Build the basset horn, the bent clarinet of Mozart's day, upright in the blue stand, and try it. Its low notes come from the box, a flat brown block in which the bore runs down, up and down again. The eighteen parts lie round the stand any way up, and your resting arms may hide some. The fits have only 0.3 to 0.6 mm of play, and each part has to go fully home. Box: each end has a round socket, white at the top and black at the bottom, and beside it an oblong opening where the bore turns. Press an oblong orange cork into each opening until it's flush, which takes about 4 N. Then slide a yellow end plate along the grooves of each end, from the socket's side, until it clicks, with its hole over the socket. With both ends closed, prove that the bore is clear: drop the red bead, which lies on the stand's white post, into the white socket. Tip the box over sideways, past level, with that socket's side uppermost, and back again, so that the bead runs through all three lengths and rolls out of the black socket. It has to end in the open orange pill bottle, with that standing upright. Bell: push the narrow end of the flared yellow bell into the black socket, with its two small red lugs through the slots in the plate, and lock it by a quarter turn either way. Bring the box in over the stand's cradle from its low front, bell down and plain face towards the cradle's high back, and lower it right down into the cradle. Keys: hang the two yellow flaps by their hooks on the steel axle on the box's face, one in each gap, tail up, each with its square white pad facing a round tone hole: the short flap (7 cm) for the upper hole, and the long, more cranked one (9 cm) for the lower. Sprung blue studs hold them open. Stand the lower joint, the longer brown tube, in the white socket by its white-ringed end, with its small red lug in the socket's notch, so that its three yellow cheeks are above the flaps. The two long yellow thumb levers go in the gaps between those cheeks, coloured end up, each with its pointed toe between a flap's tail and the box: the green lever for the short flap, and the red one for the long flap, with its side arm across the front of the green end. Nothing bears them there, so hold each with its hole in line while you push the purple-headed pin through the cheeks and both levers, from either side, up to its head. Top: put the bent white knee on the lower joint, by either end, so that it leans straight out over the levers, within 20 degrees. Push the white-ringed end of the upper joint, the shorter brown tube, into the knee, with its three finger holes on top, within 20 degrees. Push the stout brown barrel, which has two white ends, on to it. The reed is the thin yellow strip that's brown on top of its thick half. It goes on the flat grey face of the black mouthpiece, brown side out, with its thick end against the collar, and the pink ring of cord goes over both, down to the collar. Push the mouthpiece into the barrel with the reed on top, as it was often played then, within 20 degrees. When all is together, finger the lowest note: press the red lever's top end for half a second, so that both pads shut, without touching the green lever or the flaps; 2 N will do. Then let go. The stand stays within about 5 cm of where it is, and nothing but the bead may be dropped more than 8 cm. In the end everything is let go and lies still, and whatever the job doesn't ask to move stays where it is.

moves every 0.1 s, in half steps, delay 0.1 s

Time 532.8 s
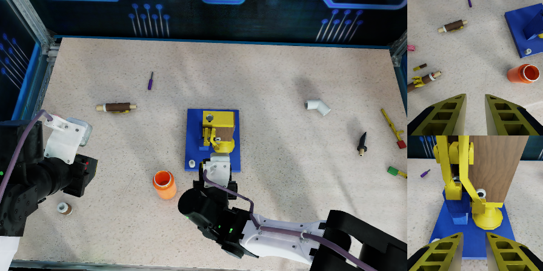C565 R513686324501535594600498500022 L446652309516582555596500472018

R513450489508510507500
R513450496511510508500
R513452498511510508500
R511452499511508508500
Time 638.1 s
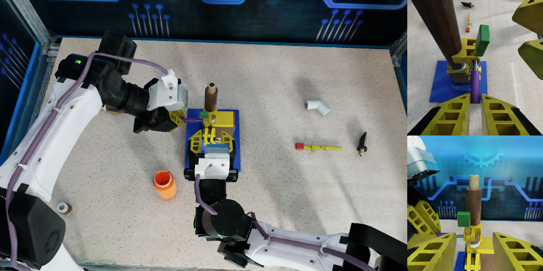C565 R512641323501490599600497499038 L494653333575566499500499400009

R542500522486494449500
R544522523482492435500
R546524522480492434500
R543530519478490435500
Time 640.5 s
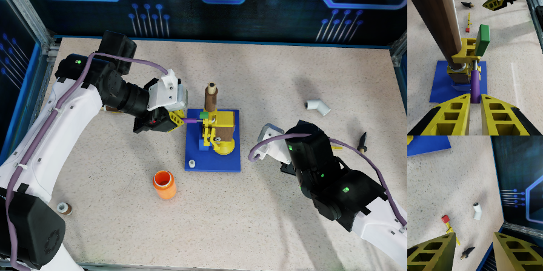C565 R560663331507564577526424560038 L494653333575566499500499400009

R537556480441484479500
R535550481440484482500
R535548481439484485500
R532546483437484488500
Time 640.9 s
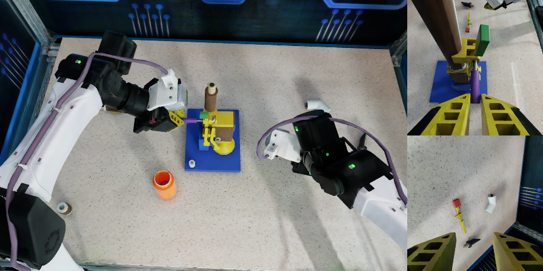C565 R566668330511579561515438577038 L494653333575566499500499400009

R530548483434486492500
R523550493434486496500
R521552501434486501500
R517560516436488504500
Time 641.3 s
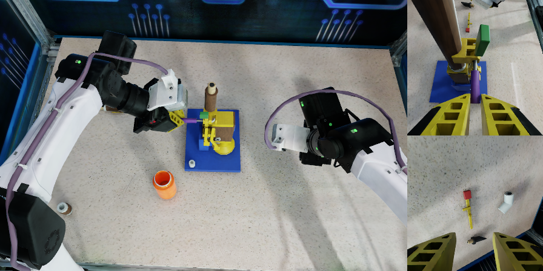C565 R571673332512591540508459591038 L494653333575566499500499400009

R515568526436488506500
R509560518445490506500
R507562505451492508500
R507556492455494508500
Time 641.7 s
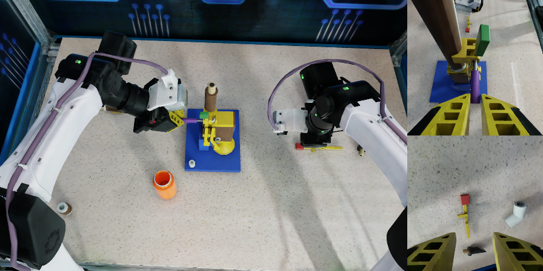C565 R573680342509597521504478597038 L494653333575566499500499400009

R507554492460496508500
R509552491464498508500
R507542483468500507500
R505538478472500507500
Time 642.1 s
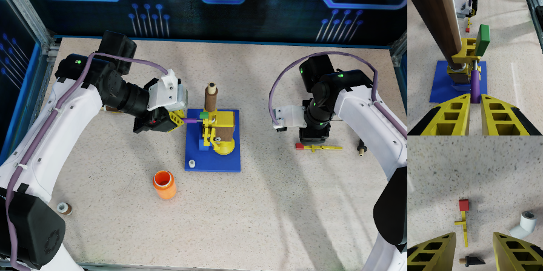C565 R574686345507599512502488599038 L494653333575566499500499400009

R504536476476500505500
R504538476478502504500
R504544476478502504500
R504550476479502503500
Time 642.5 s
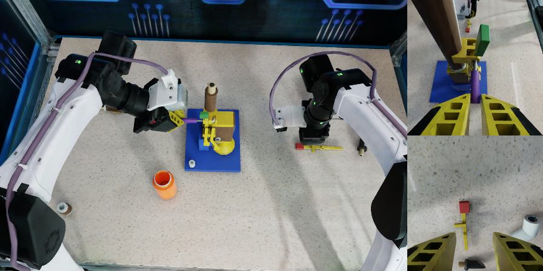C565 R574687345506599510501490599038 L494653333575566499500499400009

R504554476479504503500
R507552477479504503500
R506544480479504503500
R504540480481504502500
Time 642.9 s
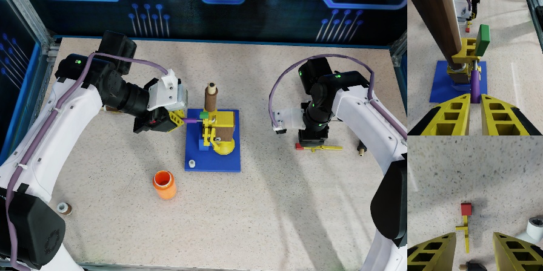C565 R574689345506599509501491600038 L494653333575566499500499400009

R506540480481504502500
R504538480482504504500
R506538480481504502500
R504532480483502502500
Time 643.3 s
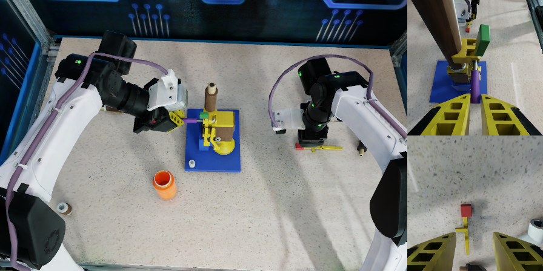C565 R574691344505600507502493600038 L494653333575566499500499400009

R503520483487502502500
R501504484492502502500
R502498486494502501500
R503498488
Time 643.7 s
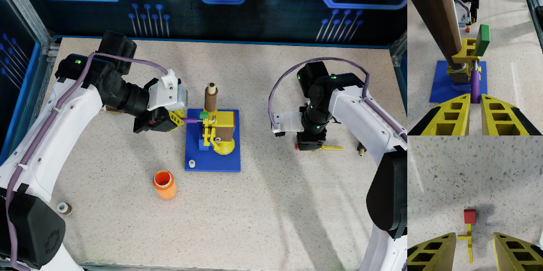C565 R574695343504600503502497600038 L494653333575566499500499400009

R503498492
R502498495
hold
hold
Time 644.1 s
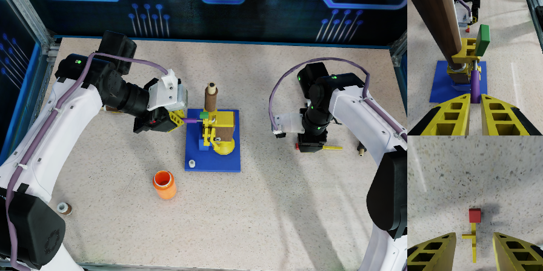C565 R574695342504600500503500600038 L494653333575566499500499400009

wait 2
R501508502
R501518502
R502528504
R500532509
R498532519505498502500
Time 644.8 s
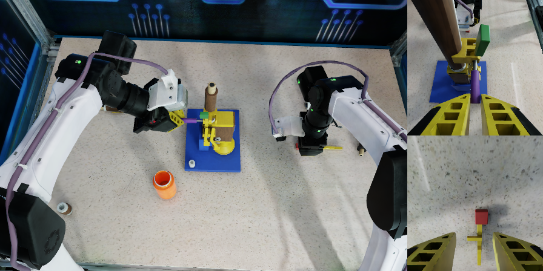C565 R575697340505600497503502600038 L494653333575566499500499400009

R497534521507498501500
R497530521507498501500
R496528520507498501500
R497526521507498501500
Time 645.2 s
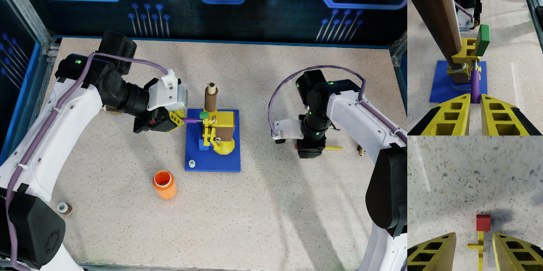C565 R575700340505600497503503600038 L494653333575566499500499400009

R497524521507498501500
R498528519507498501500
R498528519507498501500
R497524517507498501500
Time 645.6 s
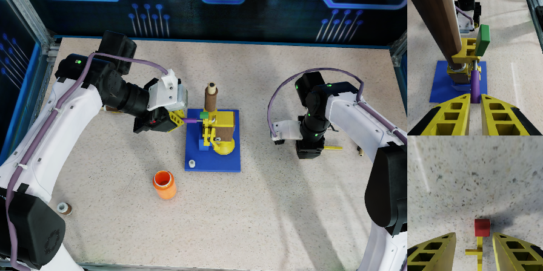C565 R575702340505600497503502600038 L494653333575566499500499400009

R496518520507498501500
R496514520507498501500
R496512520507498501500
R497512517505498502500
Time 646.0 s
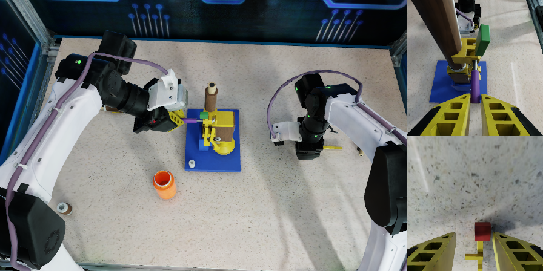C565 R575703340505600498503502600038 L494653333575566499500499400009

R497512517505498502500
R498510514
R498504510
R498500505
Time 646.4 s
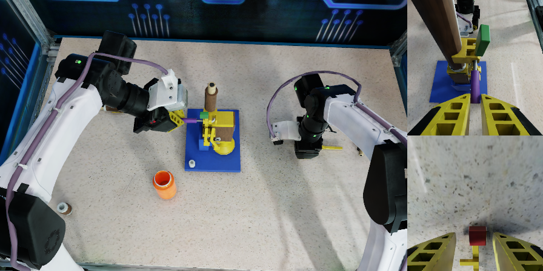C565 R575705342504600499503500600038 L494653333575566499500499400009

hold
hold
hold
hold
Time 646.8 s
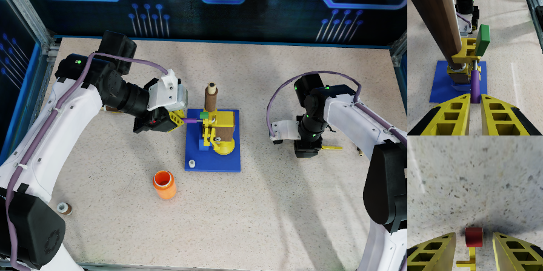C565 R575705342504600500503499600038 L494653333575566499500499400009

R500500500500500500462
R500500500500500500462
R500500500500500500483
R500500500500500500484
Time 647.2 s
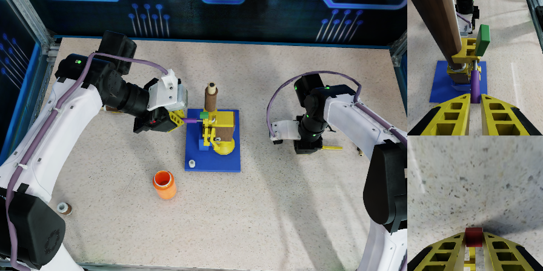C565 R575705342504600500502499600017 L494653333575566499500499400009

R500500500500500500484
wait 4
R499464498
R500428500
R483396497516502497490
R465370497532504493490
R455366490546508494490
R448372485553512495490
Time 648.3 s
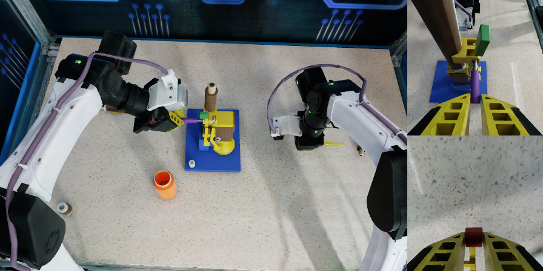C565 R572696342503600506502494600017 L494653333575566499500499400009

R453396498558518496490
R458412518562522499490
R454416533564524505490
R448412540567526510490
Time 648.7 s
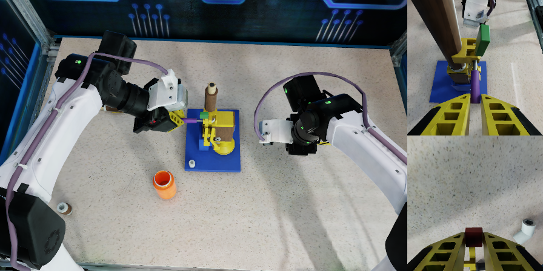C565 R563684337505597525504474597017 L494653333575566499500499400009

R445402542570526517490
R443396543570526522490
R442390541570528526490
R441386539570528531490
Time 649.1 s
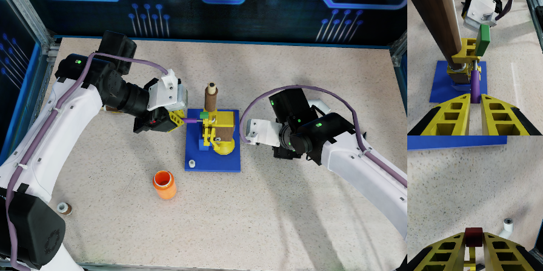C565 R554678338502589546512454588017 L494653333575566499500499400009

R442384532568528536490
R442380528568526540490
R445374524566526546490
R445370520565526548490
